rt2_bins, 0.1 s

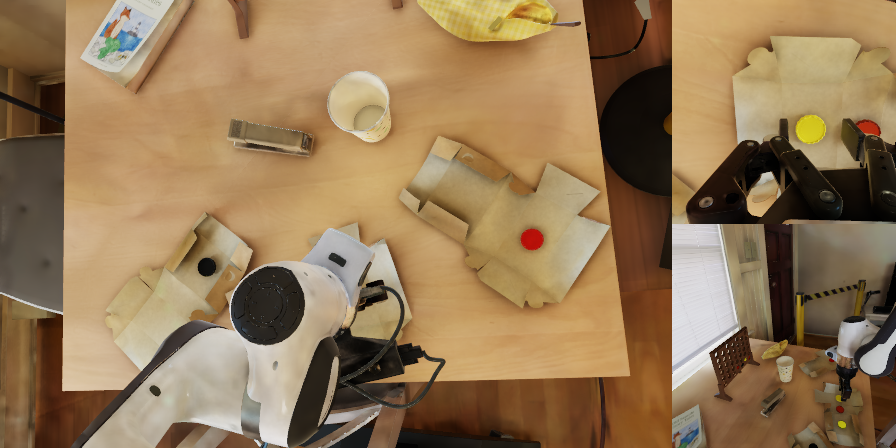R 441 -21 35, -1 0 -100, -29 96 0, 53. Camera 459 -200 848, 12 24 -96, 2 -97 -24

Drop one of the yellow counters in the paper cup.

0 128 128 128 128 128 128 99
